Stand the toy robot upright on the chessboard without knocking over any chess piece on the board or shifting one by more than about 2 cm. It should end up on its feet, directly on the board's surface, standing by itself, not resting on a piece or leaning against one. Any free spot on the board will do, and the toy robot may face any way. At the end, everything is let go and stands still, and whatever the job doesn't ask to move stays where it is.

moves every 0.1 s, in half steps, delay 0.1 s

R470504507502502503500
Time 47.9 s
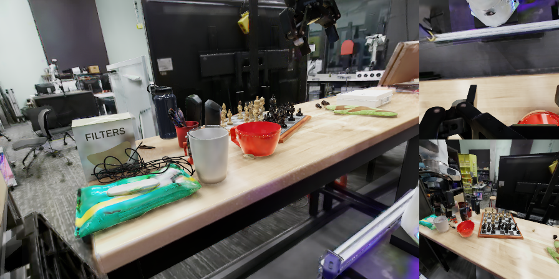C518 R564498384534593485413525458087e625434313

R441508511502504506500
R437508512502504506500
R421508514503506508500
R409508518503508508500
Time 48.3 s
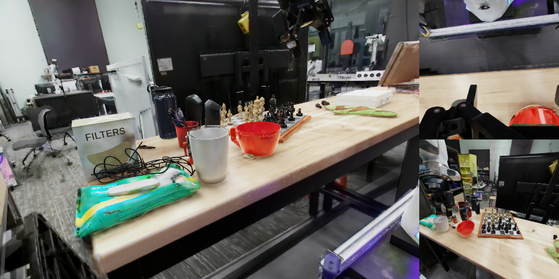C518 R559499385532594486412523458087e623434314

R396506520503510510500
R415502516500510507500
R412502518500510507500
R406504520502510509500
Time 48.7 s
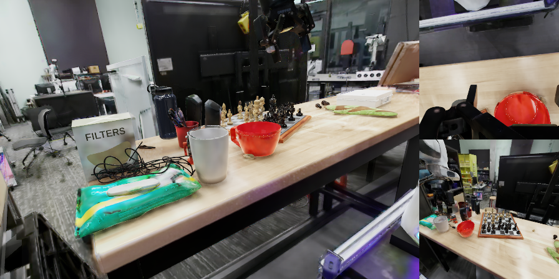C518 R549501387528595487411521460087e620432318

R394506521503510510500
R413502517503508508500
R410504517502510509500
R406504520502510509500
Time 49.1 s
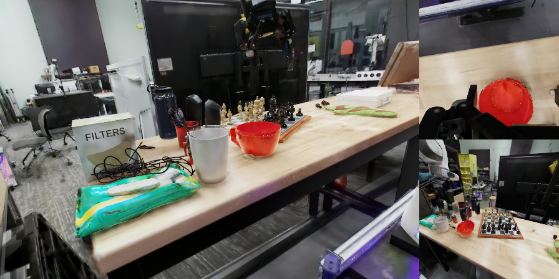C518 R536503390523597489409518463087e614430325

R394504521503510510500
R413502517502510509500
R410506517502510509500
R407508519502510509500
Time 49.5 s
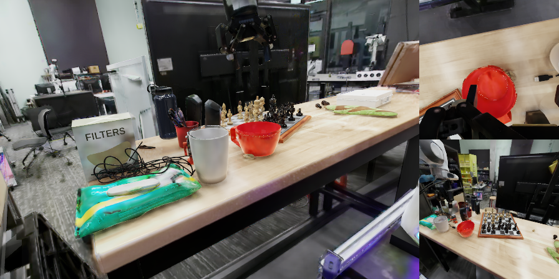C518 R524504392519598491407515466087e610429331

R397510522503510510500
R414508519500510507500
R414514522502510506500
R411518524503510508500
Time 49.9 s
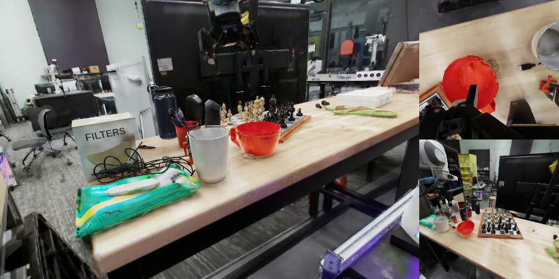C518 R513506393514599492405511469087e605428337

R400524527506510508500
R421518524505508506500
R422528523505508506500
R419534525506508508500
